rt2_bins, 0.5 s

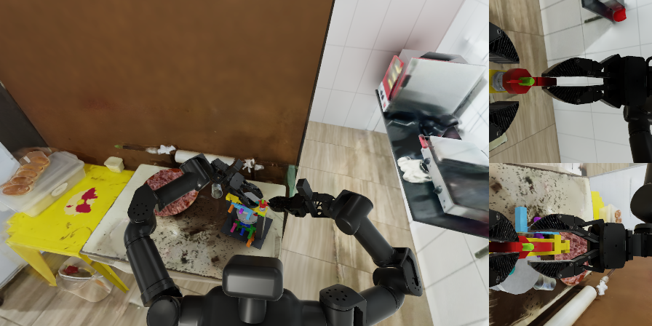R 438 -83 356, 33 80 -50, 92 -39 0, 12. L 461 -25 339, -33 -80 -50, -92 39 0, 44. Camera -121 26 1207, 68 1 -73, 4 -100 2

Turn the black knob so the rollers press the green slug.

0 127 128 128 128 129 128 201 125 149 138 124 133 131 146
